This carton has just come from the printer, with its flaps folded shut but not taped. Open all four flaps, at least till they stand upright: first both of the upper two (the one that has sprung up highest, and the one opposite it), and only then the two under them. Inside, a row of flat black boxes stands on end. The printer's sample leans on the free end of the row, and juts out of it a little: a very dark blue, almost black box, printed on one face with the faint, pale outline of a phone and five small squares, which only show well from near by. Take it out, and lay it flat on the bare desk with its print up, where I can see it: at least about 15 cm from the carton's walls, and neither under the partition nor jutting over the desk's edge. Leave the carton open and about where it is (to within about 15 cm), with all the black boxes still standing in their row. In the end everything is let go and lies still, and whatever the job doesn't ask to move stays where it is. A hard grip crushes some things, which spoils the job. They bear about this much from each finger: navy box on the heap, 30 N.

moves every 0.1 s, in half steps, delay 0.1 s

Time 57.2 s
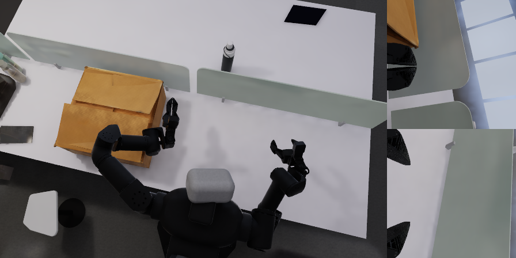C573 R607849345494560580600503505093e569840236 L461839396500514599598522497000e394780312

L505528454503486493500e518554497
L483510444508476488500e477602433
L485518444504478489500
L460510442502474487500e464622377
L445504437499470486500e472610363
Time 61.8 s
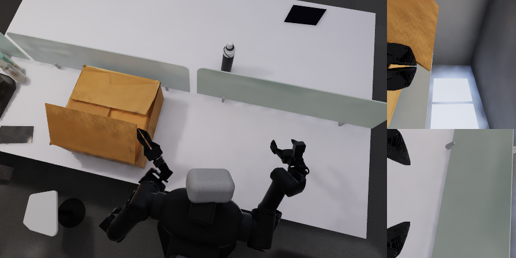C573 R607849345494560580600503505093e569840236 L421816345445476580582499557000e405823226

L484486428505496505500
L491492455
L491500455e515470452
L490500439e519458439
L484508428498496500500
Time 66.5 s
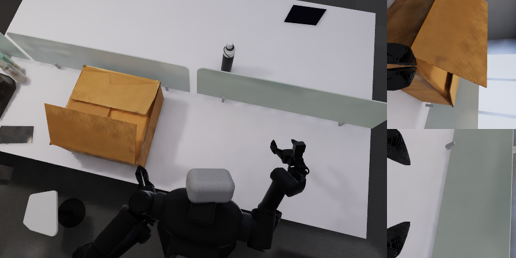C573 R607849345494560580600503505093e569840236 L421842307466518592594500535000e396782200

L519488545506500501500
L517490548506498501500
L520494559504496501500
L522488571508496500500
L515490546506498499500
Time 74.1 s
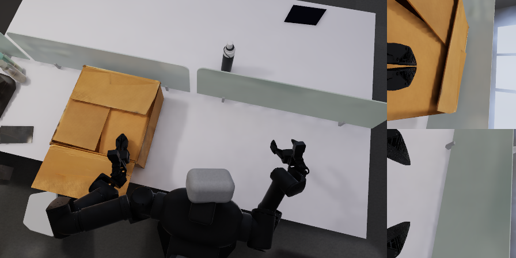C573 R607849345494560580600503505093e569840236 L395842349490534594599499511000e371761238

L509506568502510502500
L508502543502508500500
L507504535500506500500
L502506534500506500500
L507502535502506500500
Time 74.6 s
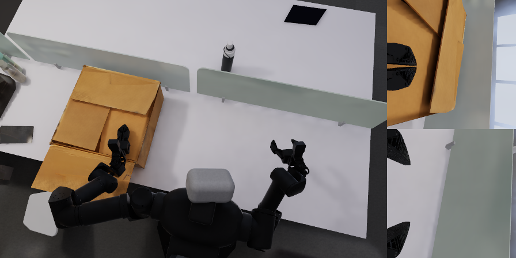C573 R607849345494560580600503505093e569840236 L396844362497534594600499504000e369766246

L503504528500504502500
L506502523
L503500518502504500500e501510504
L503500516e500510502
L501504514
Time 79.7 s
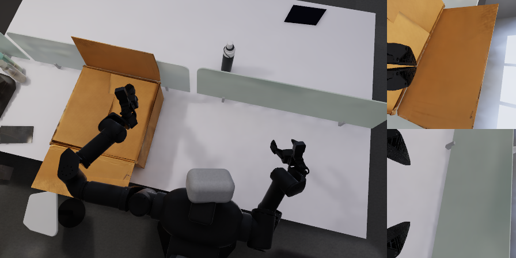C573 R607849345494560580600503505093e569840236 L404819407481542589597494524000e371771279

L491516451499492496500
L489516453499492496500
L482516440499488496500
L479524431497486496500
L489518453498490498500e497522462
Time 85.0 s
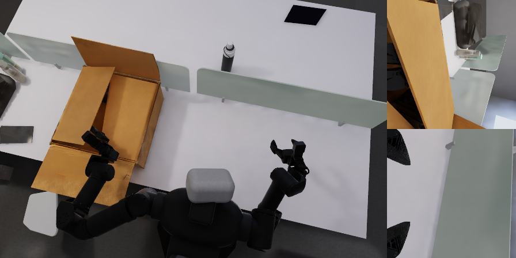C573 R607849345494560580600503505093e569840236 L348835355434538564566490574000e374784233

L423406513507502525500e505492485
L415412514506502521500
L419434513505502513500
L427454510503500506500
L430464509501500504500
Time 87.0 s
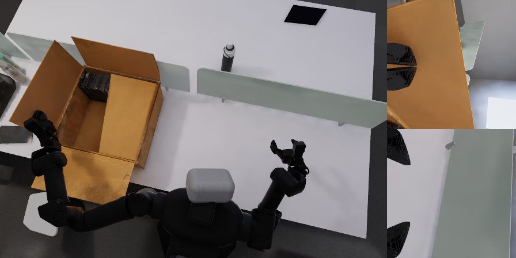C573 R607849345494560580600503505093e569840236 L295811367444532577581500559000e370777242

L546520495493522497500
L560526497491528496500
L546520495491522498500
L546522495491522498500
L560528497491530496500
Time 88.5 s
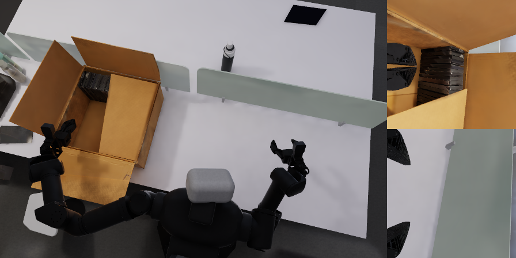C573 R607849345494560580600503505093e569840236 L332832363511553584599500487000e370772240

L527528495492524502500
L526530495492522502500
L511518496496512501500
L512514498496510501500
L514516497496512501500
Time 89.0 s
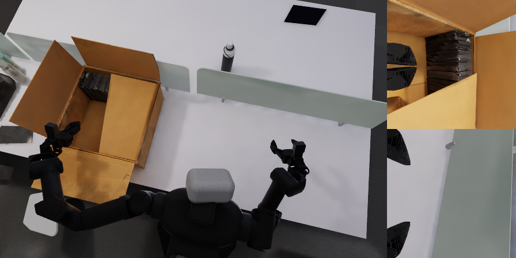C573 R607849345494560580600503505093e569840236 L337837362523557579596500472000e369772244

L514514499496512501500e498510513
L510514498496510501500
L510508500498508500500
L510510500498508500500
L512510500498510500500
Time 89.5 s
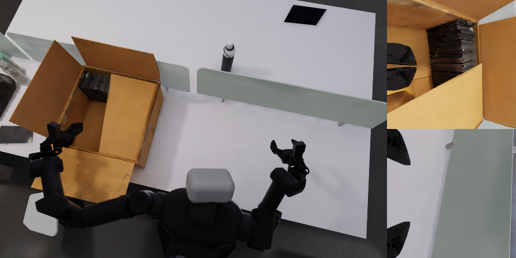C573 R607849345494560580600503505093e569840236 L340840361530560574593500463000e369773247

L508508500498506500500
L502504502
hold
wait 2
L517526495493506497500
L532552488487512496500
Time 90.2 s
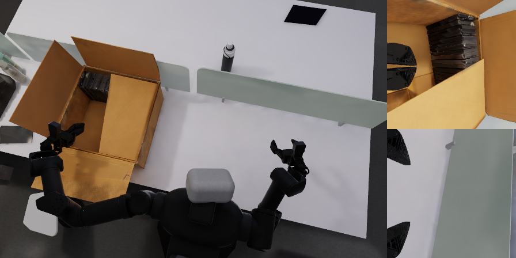C573 R607849345494560580600503505093e569840236 L341843360533561572591499459000e369773249

L536560485485514497500
L536562485485514495500
L535564483485514495500
L534562485485514495500
L537560491487512496500
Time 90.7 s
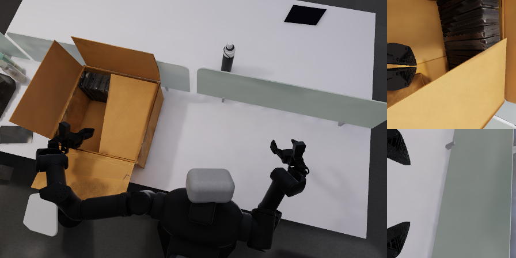C573 R607849345494560580600503505093e569840236 L350857357544568559585489449000e369775257

L542560496487510496500e502514534
L538552495489510496500
L543538512496506499500
L552532527
L542518518
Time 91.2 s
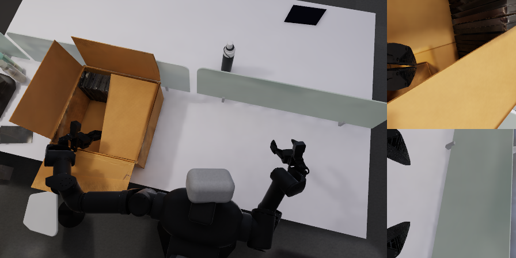C573 R607849345494560580600503505093e569840236 L359869357549571551581483444000e369777264

L525474505501502496500
L519436503503502493500
L522414506507502493500
L522412506509502494500
L529406501515504491500
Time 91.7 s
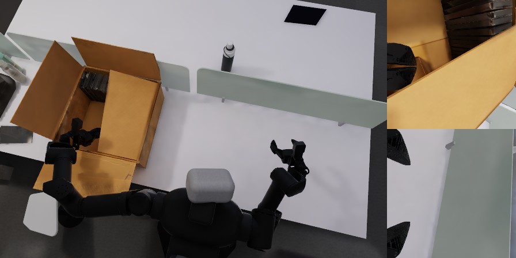C573 R607849345494560580600503505093e569840236 L365860358551569551581482444000e369776258

L535404493517504491500e504510436
L540404486519504490500e509514431
L545398491522506488500
L550402484522504490500
L555406479523502492500
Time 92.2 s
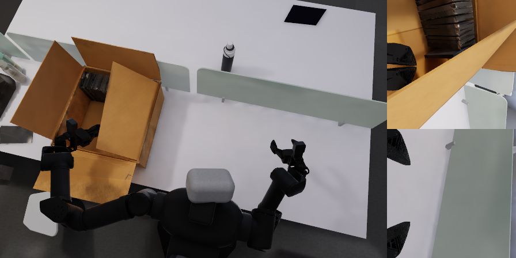C573 R607849345494560580600503505093e569840236 L375836356559555559577484438000e371777242

L566412471523500492500
L573416468523498492500e534528420
L580424462523498492500e543536416
L584424461525496491500
L578452461519494494500
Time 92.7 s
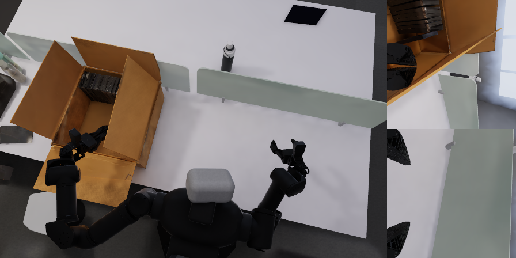C573 R607849345494560580600503505093e569840236 L390817350561540568577490437000e377781224

L570476462516492497500
L568486463513492495500
L546492473507496497500
L544498475508494498500
L555502469512490498500e566526449
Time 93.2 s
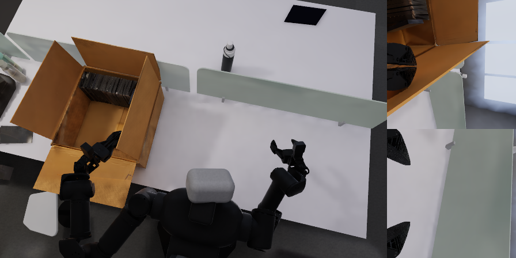C573 R607849345494560580600503505093e569840236 L407810341557527578581496442000e391787207

L570502462511492496500e580524442
L546500475507494497500
L545510481507492497500
L555522481507488497500
L571522476509486494500e565484459
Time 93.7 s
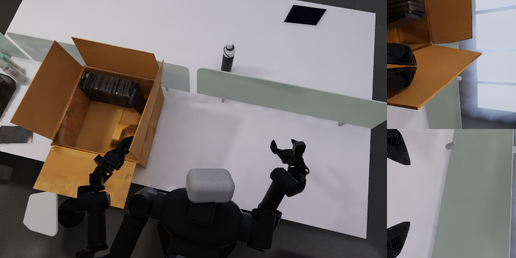C573 R607849345494560580600503505093e569840236 L419812334550520584586500449000e407791196

L550512484505492495500e527464472
L550528484501492494500
L553538488504488497500
L562538486504486491500e537492483
L541524492503490493500e498476492
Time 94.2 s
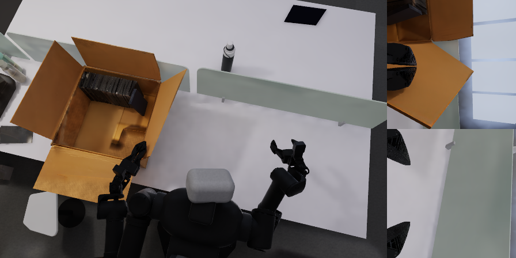C573 R607849345494560580600503505093e569840236 L432819331540514590591502459000e419790189

L542538488497494494500
L543552490496492499500
L547556491495488497500e502504500
L534534496498492498500e475494507
L533544492494496499500
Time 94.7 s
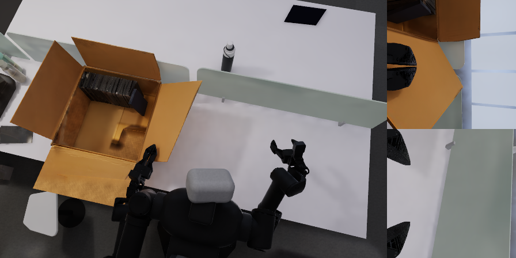C573 R607849345494560580600503505093e569840236 L441828329532514594595501468000e422788188

L529560494492494502500
L532568496490492500500e480520514
L522544498494494499500e459508518
L520548496492498500500
L512562500488496502500
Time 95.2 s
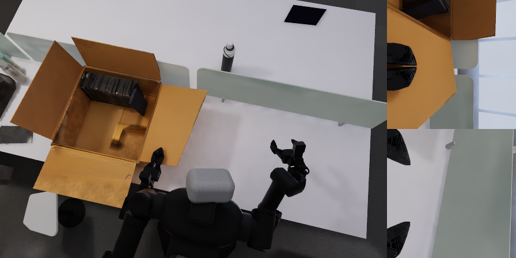C573 R607849345494560580600503505093e569840236 L448842328526520594596500473000e416791191

L510574500486494503500e468526526
L506546501492496502500e453514529
L510550500490500502500
L505564503486496503500
L503564504486494503500e471528530
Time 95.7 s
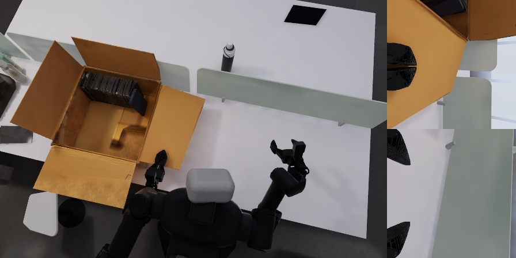C573 R607849345494560580600503505093e569840236 L450857328522530593597499477000e410796196

L494490523494494501500e453504529
L491424540
L480390557504498499500
L469396559502496502500
L460420557498496502500e464508533
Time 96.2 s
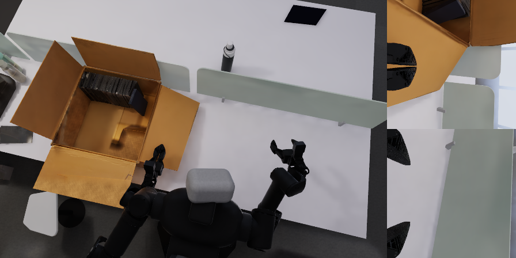C573 R607849345494560580600503505093e569840236 L447849336518536591598498482000e403798202

L455440553497498505500e459514542
L453454550495498507500
L466464535
L462470536497498505500
L453484540486498503500
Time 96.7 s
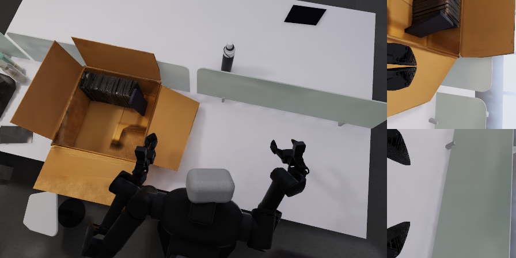C573 R607849345494560580600503505093e569840236 L437839347515542589599498484000e396802211

L437470553491498506500e447508575
L453474540497498505500e461496550
L452486536493498505500
L446496537484498503500
L433488545487496507500
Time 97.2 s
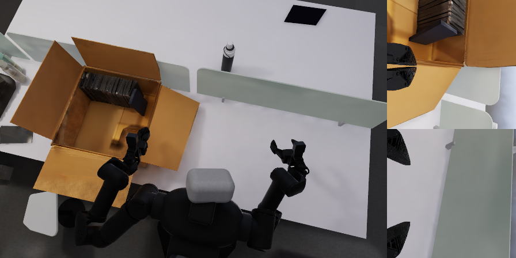C573 R607849345494560580600503505093e569840236 L426836355514553584599497485000e386803225

L454488535493496505500
L463494528493496503500
L467500521488498502500
L463498521490498502500
L471498518494498501500
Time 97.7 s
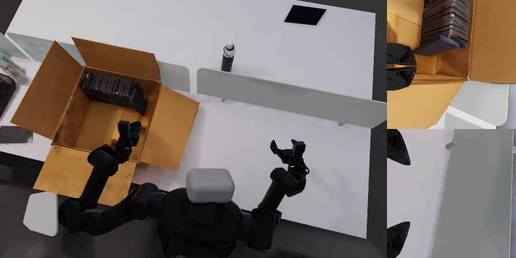C573 R607849345494560580600503505093e569840236 L415836362510562578599499488000e378799238

L478500512494498503500
L483500509
L486500511496500501500
L485502509494500501500
L485500509
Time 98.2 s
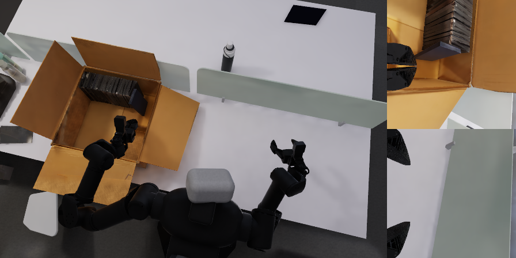C573 R607849345494560580600503505093e569840236 L411836365509566575599499489000e376796243

L485498509496498501500
L491500504
L494498503
hold
hold
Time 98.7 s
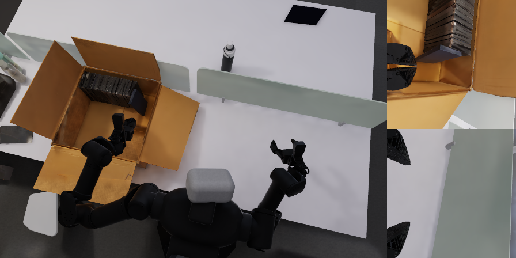C573 R607849345494560580600503505093e569840236 L408836366508567573599499490000e374794246

hold
L490520520503504495540
L479540541504506491540
L478542533502504491540
L480542534502506491527
L479546541504506491515
L480544534503504493507
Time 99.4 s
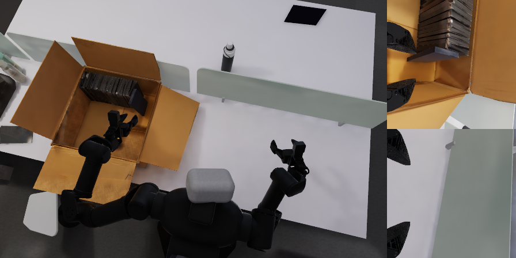C573 R607849345494560580600503505093e569840236 L404844376517563576598493484047e375795248

L482544534500506492500
L478546543502506491500
L476542535503504493500
L484546536503504493500
L489548547503504493500
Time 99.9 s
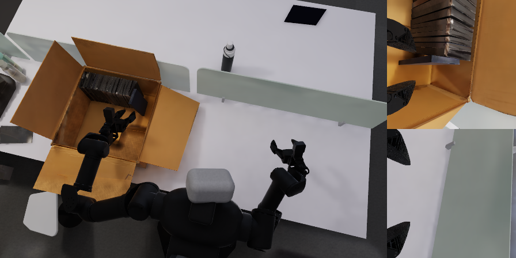C573 R607849345494560580600503505093e569840236 L399854385524560577597488479051e374795254

L492540534
L502532530500502498500e509514535
L511526535e511516537
L511524535
L506514521
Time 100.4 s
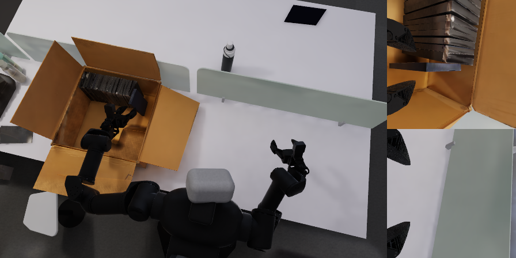C573 R607849345494560580600503505093e569840236 L398863395528557577596484477051e376798265

L507512515
L507512517
L507512517
L507510515
L507508513
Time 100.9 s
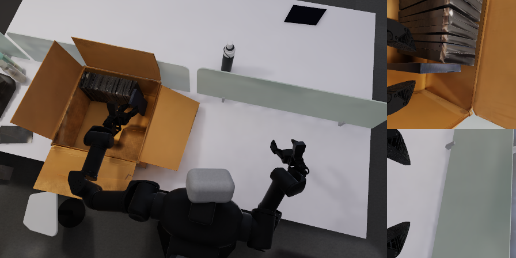C573 R607849345494560580600503505093e569840236 L399867399528558577596484477051e377799269

L506508511
L506508511
L506508511
L505504507
hold
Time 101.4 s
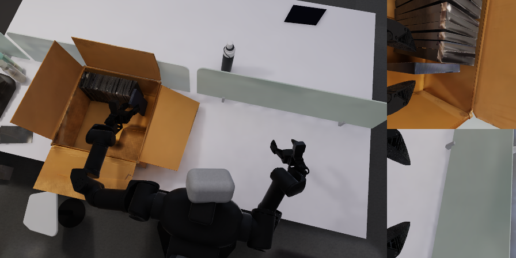C573 R607849345494560580600503505093e569840236 L400868402528557577596484477051e378801273

hold
hold
L500502500500500500494
L500502500500500500494
L500500500502500500488
L500498500502500500488
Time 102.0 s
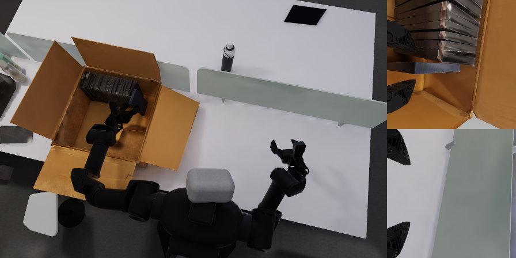C573 R607849345494560580600503505093e569840236 L401869402528557577596484477046e379801273

L500502498500500500488
L500500500500500500488
L502500500500500500488
L500498500500500500488
L500500500500500500488
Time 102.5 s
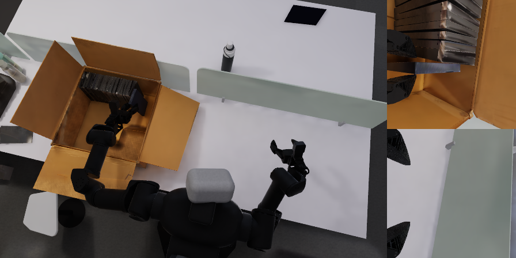C573 R607849345494560580600503505093e569840236 L401869402528557577596484477028e379801273

L500500500500500500488
L500500500500500500488
L500500500500500500490
L500500500500500500491
L500500500500500500492
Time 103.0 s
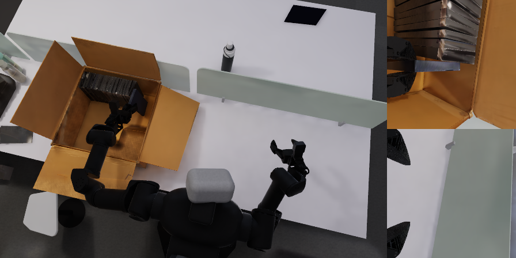C573 R607849345494560580600503505093e569840236 L401869402528557577596484477015e379801273

L500500500500500500495
L500500500500500500495
L500500500500500500504
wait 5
L504482497
L509464492
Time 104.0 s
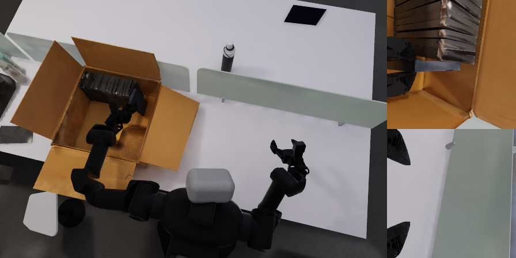C573 R607849345494560580600503505093e569840236 L401868402528557577596484477015e378801272

L507430495
L505408495
L502392500
L502392500
L500432502
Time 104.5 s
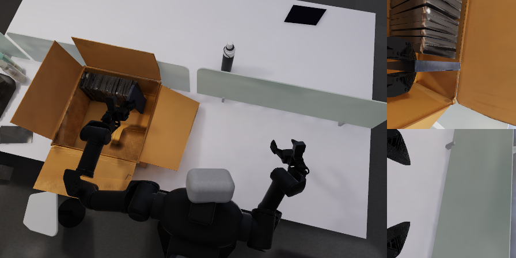C573 R607849345494560580600503505093e569840236 L402850400528558577596484477015e375794270

L499474504
hold
hold
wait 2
L502454498500502502500
L504406497503506506500
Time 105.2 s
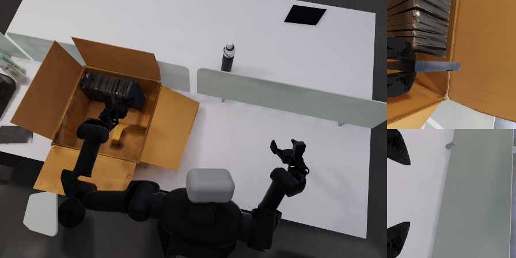C573 R607849345494560580600503505093e569840236 L402843400528558577596484477015e374791269

L507370507510506508500
L507372503509506506500
L516378499510510510500
L525380501513512516500
L545414500518518521500
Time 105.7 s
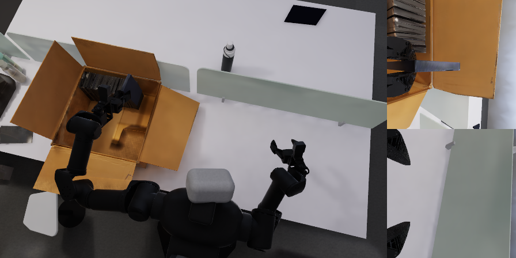C573 R607849345494560580600503505093e569840236 L405816399529556578595493469015e372786270

L554448496521522524500
L563480490519524525500
L566486492519524525500
L565492490517524525500
L565496490517522527500e502508498
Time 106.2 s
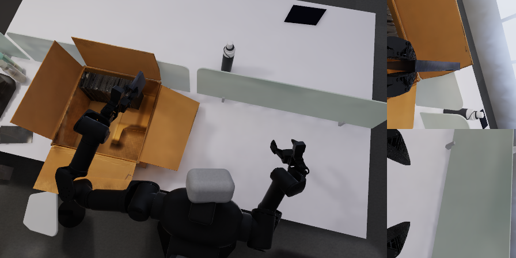C573 R607849345494560580600503505093e569840236 L418805398532549581586521453015e371784270

L567496489519522527500e502508500
L573494486519526523500
L572504484517524523500
L572514484515522524500
L552514486509514517500
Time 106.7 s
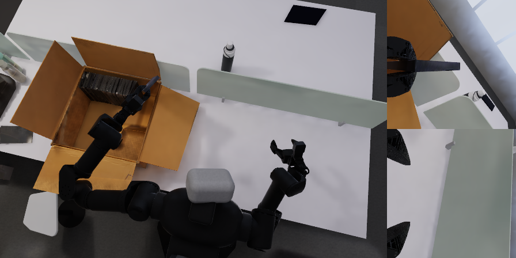C573 R607849345494560580600503505093e569840236 L434804396538543582567549444015e371784270

L550518484509512513500
L560520484511516516500
L567526479509516517500
L565526479511516516500
L569528479512516518500
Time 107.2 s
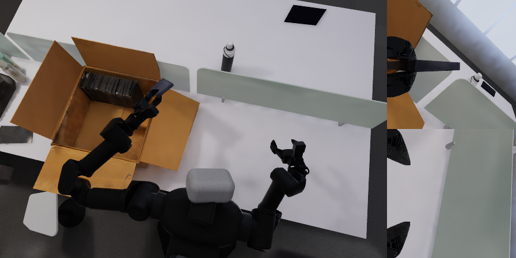C573 R607849345494560580600503505093e569840236 L448808393542540581552563442015e371780273

L569534477510516519500
L546522483506512511500
L544522485506510511500
L556524485511512514500
L573530476509518517500
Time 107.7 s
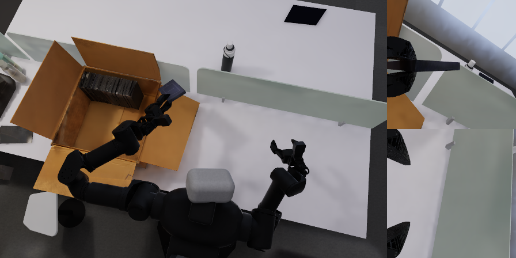C573 R607849345494560580600503505093e569840236 L462814389545538581537574444015e372773281

L544524483504512511500
L544522483507510513500
L556524483511512516500
L570532474510518519500
L546522483506512511500e536454550
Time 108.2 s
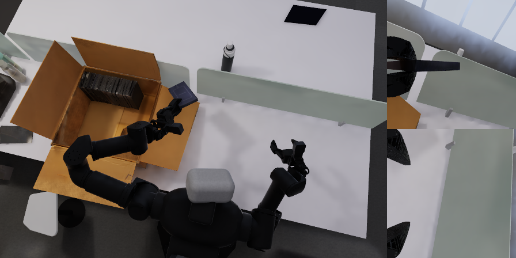C573 R607849345494560580600503505093e569840236 L475820385549538579521583448015e378760294

L546520485506512511500e542460551
L554524486511512516500
L567530479512516518500
L546520483506512511500
L542518488506510511500
